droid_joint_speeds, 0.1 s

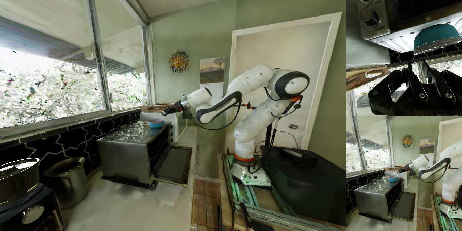R joints -20 -37 30 -156 -6 188 38, 541 97 340, 90 -4 -43, 14 97 21, 30. Camera 209 772 480, 35 -91 -20, -93 -35 -4

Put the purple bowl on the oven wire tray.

[-0.41, 0.24, 0.37, 0.11, 0.00, 0.23, 0.06, 0.66]
